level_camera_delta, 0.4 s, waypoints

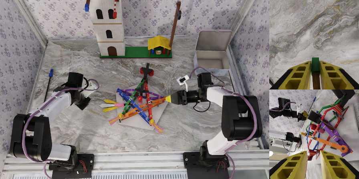R 144 844 419, -95 29 7, 29 82 49, 23. L -278 905 442, 0 94 34, 75 23 -62, 13. Camera 953, -2 87 49, 100 2 0

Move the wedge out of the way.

R500500500 L487483572538471480487
